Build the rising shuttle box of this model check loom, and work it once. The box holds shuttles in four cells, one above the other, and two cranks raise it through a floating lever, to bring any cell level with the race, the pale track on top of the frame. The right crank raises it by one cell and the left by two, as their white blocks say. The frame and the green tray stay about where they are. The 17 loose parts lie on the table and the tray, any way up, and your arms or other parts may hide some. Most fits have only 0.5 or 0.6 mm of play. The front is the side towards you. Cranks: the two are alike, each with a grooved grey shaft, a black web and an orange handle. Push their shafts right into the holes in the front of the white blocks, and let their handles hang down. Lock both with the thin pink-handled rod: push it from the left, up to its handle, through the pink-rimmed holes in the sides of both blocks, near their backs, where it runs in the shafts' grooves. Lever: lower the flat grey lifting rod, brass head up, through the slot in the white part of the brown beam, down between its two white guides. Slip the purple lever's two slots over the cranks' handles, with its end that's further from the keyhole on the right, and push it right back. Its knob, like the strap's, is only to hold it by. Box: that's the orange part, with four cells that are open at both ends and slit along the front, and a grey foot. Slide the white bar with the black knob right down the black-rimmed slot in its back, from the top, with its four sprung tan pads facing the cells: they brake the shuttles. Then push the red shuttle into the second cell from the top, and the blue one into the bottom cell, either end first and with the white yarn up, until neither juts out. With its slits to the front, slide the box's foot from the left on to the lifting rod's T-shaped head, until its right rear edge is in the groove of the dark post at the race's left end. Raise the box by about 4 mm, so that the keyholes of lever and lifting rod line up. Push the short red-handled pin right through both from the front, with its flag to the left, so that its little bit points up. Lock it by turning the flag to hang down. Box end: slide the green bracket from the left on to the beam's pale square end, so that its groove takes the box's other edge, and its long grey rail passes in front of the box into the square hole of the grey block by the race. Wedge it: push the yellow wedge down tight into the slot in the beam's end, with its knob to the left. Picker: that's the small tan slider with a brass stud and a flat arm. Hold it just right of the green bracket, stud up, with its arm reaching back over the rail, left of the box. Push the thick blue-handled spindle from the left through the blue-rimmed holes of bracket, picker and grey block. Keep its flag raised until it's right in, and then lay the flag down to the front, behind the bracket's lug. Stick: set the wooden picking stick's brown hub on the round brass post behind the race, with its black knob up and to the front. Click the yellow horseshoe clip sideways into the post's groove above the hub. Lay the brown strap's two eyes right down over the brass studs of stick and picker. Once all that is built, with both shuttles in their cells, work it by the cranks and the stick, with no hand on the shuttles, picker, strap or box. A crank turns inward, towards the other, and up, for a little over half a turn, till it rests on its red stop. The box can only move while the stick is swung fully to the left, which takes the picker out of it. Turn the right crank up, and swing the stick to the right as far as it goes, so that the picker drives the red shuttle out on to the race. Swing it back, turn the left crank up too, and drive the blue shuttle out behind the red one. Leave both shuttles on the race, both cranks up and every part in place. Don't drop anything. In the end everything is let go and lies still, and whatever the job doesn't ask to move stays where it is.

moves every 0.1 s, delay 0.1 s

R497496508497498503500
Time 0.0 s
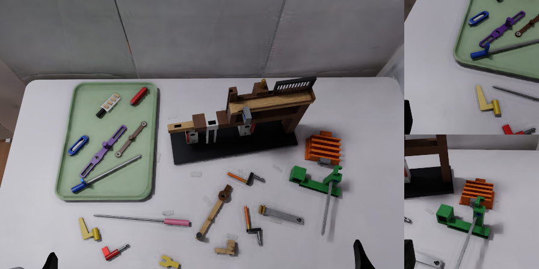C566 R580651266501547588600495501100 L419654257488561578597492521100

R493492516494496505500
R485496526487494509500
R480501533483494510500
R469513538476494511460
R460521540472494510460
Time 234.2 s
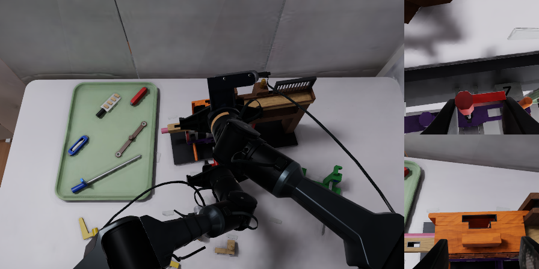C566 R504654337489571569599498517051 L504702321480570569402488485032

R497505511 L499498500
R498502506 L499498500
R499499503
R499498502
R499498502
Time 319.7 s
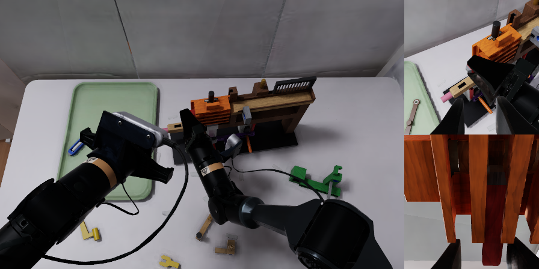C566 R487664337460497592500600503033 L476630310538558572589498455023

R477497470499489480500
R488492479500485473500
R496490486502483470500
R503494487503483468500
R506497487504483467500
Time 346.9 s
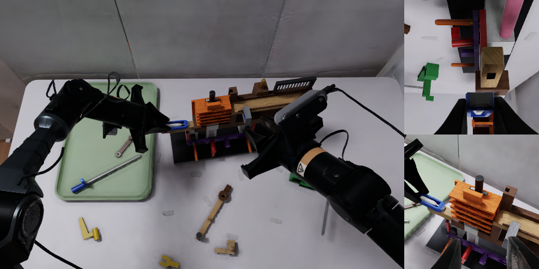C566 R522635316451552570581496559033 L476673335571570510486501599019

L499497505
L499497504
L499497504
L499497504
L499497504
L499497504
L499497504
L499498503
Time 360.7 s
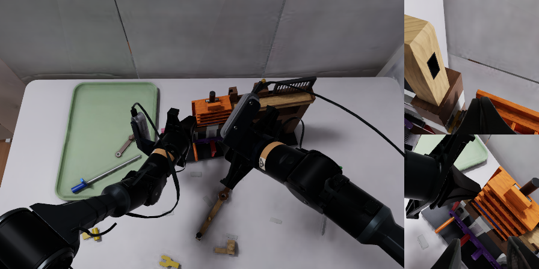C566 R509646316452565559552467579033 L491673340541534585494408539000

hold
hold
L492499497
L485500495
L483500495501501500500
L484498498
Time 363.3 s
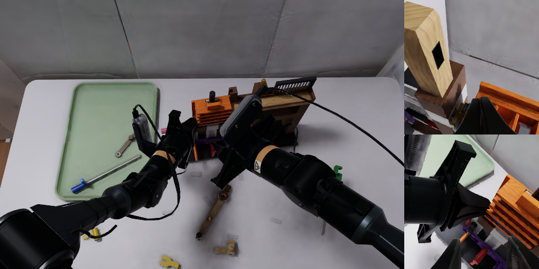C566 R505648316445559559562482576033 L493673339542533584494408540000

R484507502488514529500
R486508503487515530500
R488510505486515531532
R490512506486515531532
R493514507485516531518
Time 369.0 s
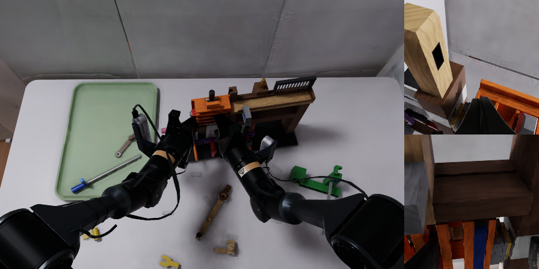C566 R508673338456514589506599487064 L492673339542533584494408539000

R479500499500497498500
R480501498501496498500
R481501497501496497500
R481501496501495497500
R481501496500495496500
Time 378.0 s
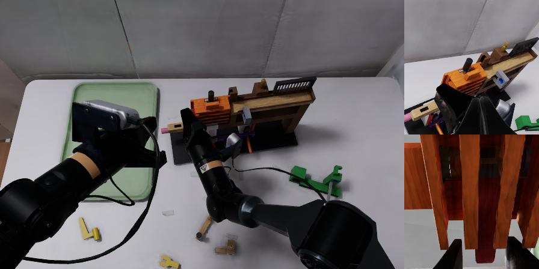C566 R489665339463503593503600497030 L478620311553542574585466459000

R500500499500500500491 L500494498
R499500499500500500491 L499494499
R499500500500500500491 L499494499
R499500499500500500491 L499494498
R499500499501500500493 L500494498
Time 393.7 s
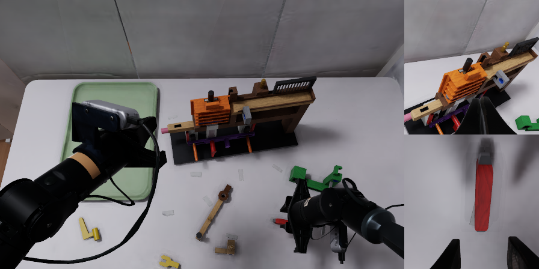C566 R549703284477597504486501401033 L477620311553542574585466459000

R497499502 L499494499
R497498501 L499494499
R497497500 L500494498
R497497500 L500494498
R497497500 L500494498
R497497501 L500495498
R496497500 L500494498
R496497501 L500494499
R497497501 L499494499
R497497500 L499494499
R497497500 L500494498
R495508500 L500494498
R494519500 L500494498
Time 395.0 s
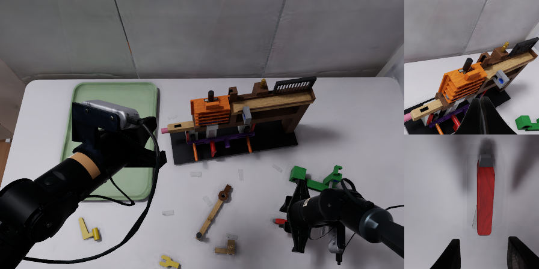C566 R549705285477597504484501401033 L477620311553542574585466459000

R493522501 L499494499
R493519502501499502500 L499494499
R494512502 L499494499
R494508501 L500494498
R495503500 L500494498
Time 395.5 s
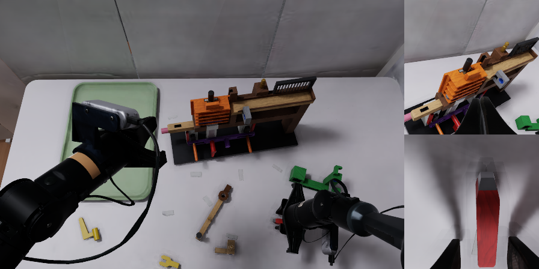C566 R549713285476597504483500402033 L477620311553542574585466459000

R496500500 L500494498
R496498500 L500494498
R496498500 L500494498
R496498500 L499494499
R496498500 L499494499
R496497500 L499494499
R496497500 L500494498
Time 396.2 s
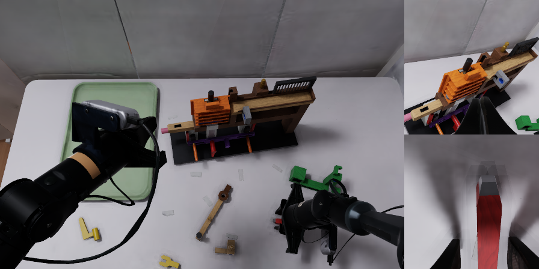C566 R549714285476597504483500402033 L477620311553542574585466459000

R496497500 L500494498
R496497500 L500494498
R496498500 L500494498
R497498500 L500494498
R497497500 L500495498
R495496500 L500495499
R493495500500499502500 L500495499
R494496500 L499495499
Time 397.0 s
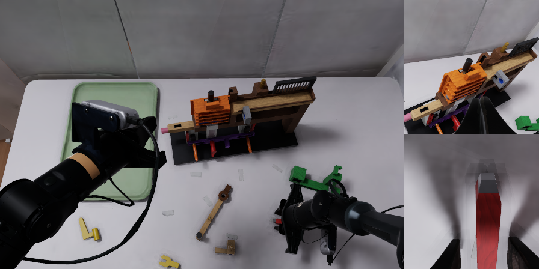C566 R548714285476597504483500401033 L477619311553542574585466459000

R494496500 L499495499
R496497500 L500495499
R498498501 L500495499
R498498501 L500495499
R498498500 L500495499
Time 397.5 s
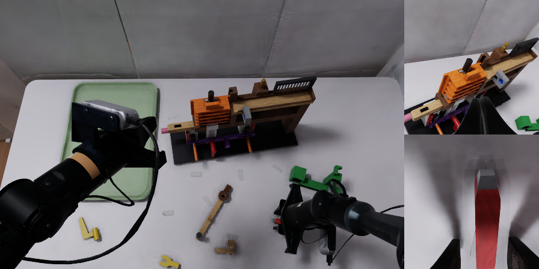C566 R548714285475597504484500401033 L477619311553542574585466459000

R498498500 L500495499
R498498500 L500495499
R498498500 L500495499
R498498500 L500495498
R498498500 L500495499
R498498500 L500495499
R498498500 L500496499
R498498500 L500496499
R499498500 L500496499
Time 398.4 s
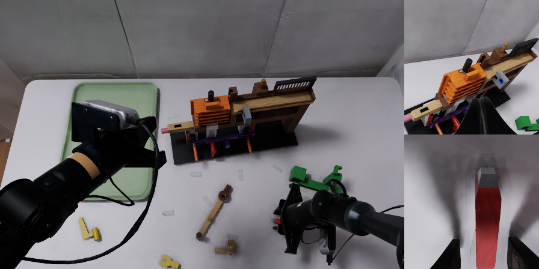C566 R547714285475597504484500401033 L477619311553542574585466459000

R499498500 L500496499
R499498501 L500496499
R499498501 L500496499
R499498501501500500466 L500496499
R499498501501500500466 L500496499
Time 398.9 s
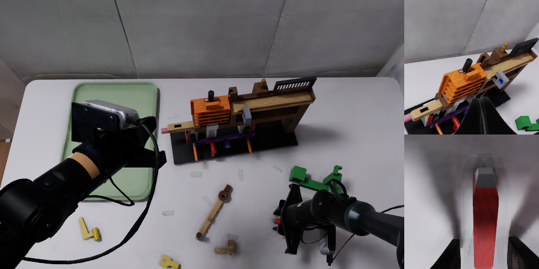C566 R547714285474597504484500401026 L477619311553542574585466459000

R499498501501500500482 L500496499
R499498501501500500489 L500496499
R499498501501500500489 L500496499
R499498501501500500489 L500496499
R496482505503499501490 L500497499
R493466509505498502490 L500498499
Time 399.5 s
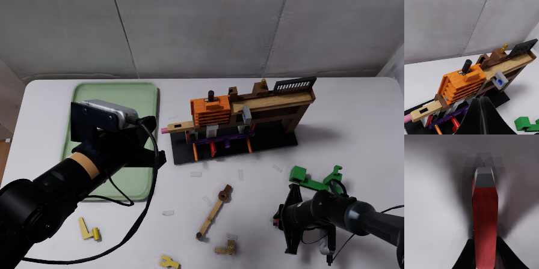C566 R547713285474597504484500401012 L477619311553541574585466459000

R485457528515495503490
R478455546524492503490
R472456557531491503490
R469456561534491504490
R459457560536489503490
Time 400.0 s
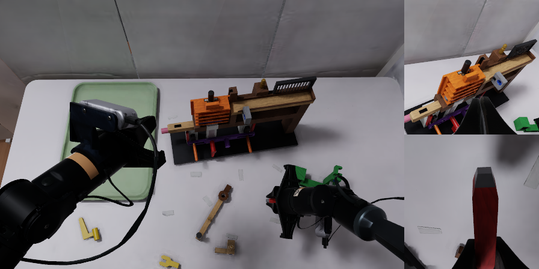C566 R540698298469592525491523403012 L477618311553541574584466459000

R451458559536488502490
R439464551534488501490
R431472544532487500490
R424480531531487498490
R421484523530489497490
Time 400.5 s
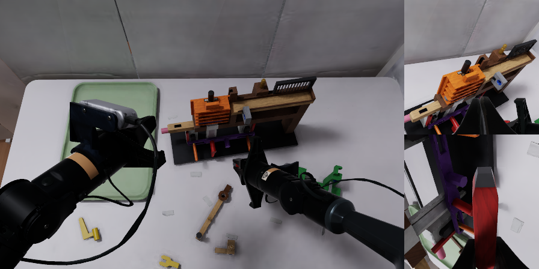C566 R513686318457570557508566425012 L477618311553541574584466459000

R421487511529491497490
R420487503529491497490
R420484496531493499490
R421481492533494500490
R434468509534501503490
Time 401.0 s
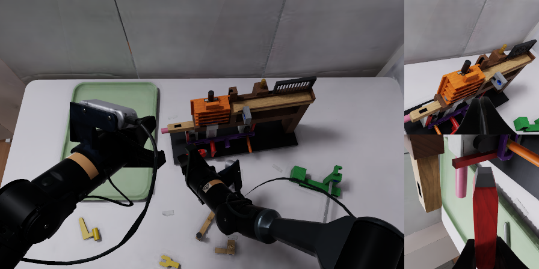C566 R483685318450549571518586453012 L477618311553541574584466459000

R448457526534507507490
R472447545531513510490
R491443555529517511490
R512454546521514509490
R526466536515511506490
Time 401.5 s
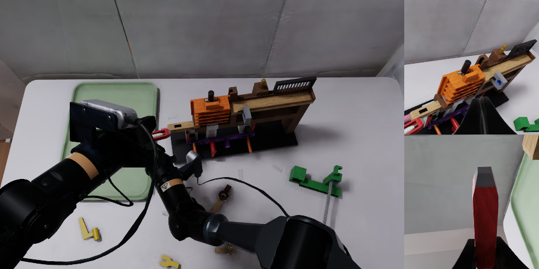C566 R465671329455512588506599489012 L477618311553541574584466459000

R530480521509506503490
R527487510506502502490
R517489503504500502490
R508487501504500502490
R502485501504500502490
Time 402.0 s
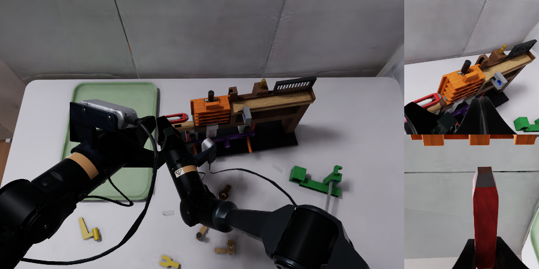C566 R475669337461505592503600496012 L477618311553541574584466459000

R501486500504500502490
R501486500504500501490
R501487500504500501490
R501487500504500501490
R500487500504500501490
R500487500504500501490
R501487501504500501490
R501487501504501502490
R501487500504500502490
R501487500504500502490
R501487500504500501490
R500487500504500501490
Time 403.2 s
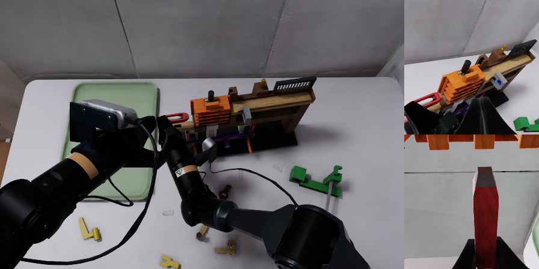C566 R475668337461504592503600496012 L477618311553541574584466459000

R502485501504501502490
R504483501504501503490
R506481502505501504490
R507480502505501505490
R505483501505501504490
R504485501504501503490
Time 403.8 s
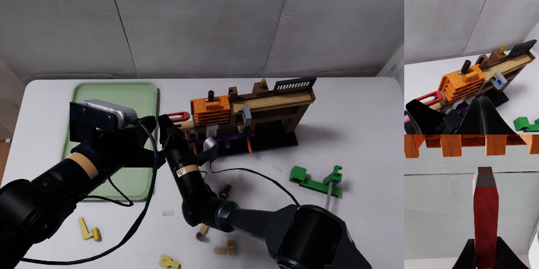C566 R476666337461502592500600497012 L477618311553541574584466459000

R501491501503500501490
R500496500501500500490
R500496500
R500495500
R500495500
R500495500
R500495501
R500495501
R500495501
R500495500
R500495500
R500495501
R500495501
R500495501
R500495500
R500493500502500500490
R500492500503500500490
R500492500
R500492501
R500494501
R500496500501500500490
R500495500
R500495500
R500495501
R500495500
R500495500
R500495501
R500495500
R500495500
R500495501
R500495500
R500495500
R500495500
R500495500
R502494501
R503493502502500501490
R503494501
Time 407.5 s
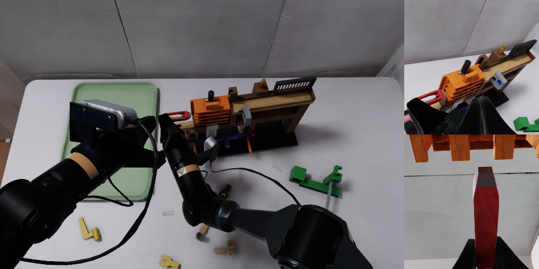C566 R476665337461502592500600498012 L477618311553541574584466459000

R503497501
R502499500
R502501500
hold
hold
hold
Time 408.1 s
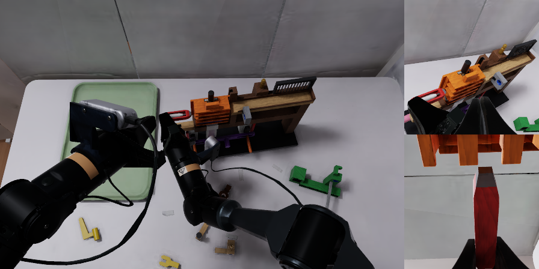C566 R476665337461501592500600499012 L477618311553541574584466459000

hold
hold
hold
hold
hold
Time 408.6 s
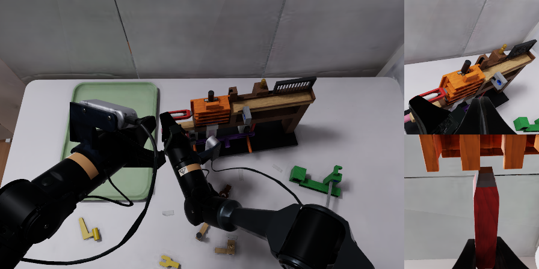C566 R477664337461500592499600500012 L477618311553541574584466459000

hold
R502502501
R505502501
R507502501
R508500501
R508498501
R508495501
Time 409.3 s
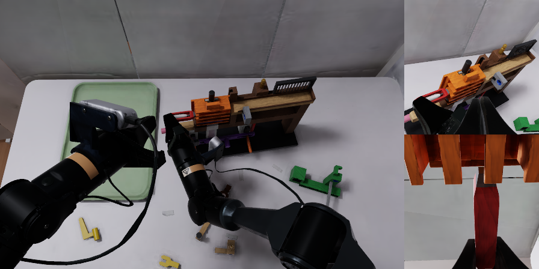C566 R479667337461501592500600499012 L477618311553541574584466459000

R509494502
R511494503
R510495504
R510494505
R510494506
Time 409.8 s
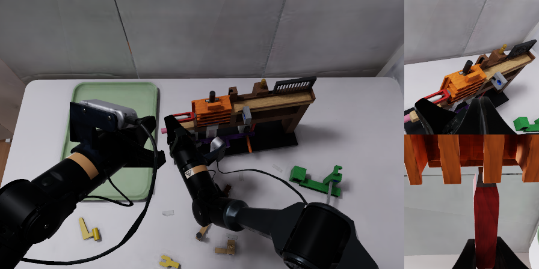C566 R479667336459501591500600499012 L477618311553541574584466459000

R510494506500503501490
R510494506500503501490
R510495506500503501490
R510494506500503501490
R510494506500503501490
R510495506500503501490
R510495506500503501490
R510494506500503501490
R510495506500504501490
R510494506501504501490
R499493505501503501490
R489492504501503501490
R490491503501503501490
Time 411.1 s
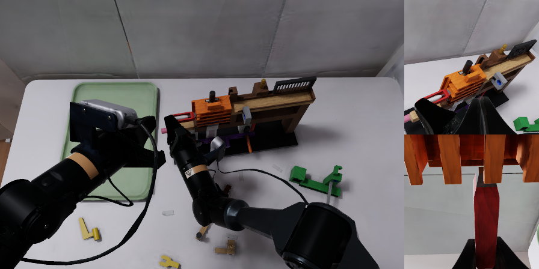C566 R479666337459501591500600499012 L477618311553541574584466459000

R495493502
R498496500
R499496501
R500495501
R500495501
R500494501
R500494502
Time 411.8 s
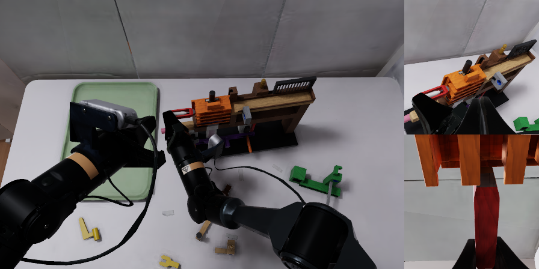C566 R478664338461500592499600500012 L477618311553541574584466459000

R500493502
R500493502
R500493501
R501493501
R506498499
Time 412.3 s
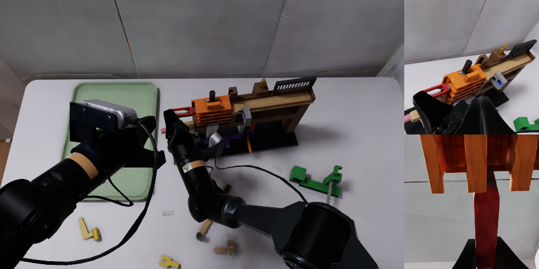C566 R479664339461501592499600499012 L477618311553541574584466459000

R511502498
R510500499
R506497499
R503496500
R502496500
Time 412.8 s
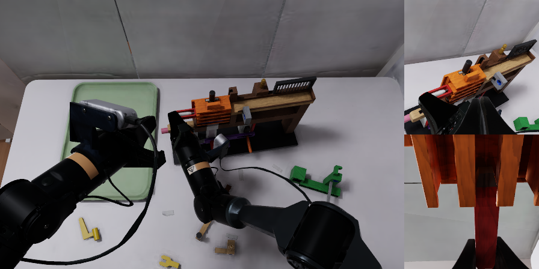C566 R481665338461501592500600499012 L477618311553541574584466459000

R501496500
R501496500
R501496500
R501496500
R501496500
R501496500
R501498500
hold
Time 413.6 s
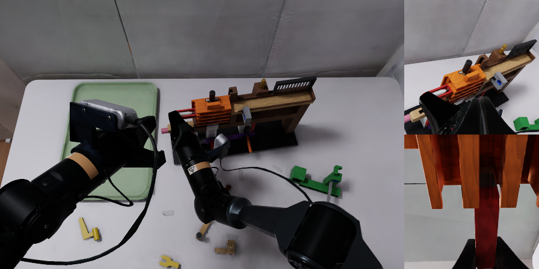C566 R482665338461500592500600499012 L477618311553541574584466459000

R500498501
R500498501
R500498501
R500498501
R500498501
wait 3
R502499500500500500506
R505500500
R508501500
R510502500
R510502500
R510502500
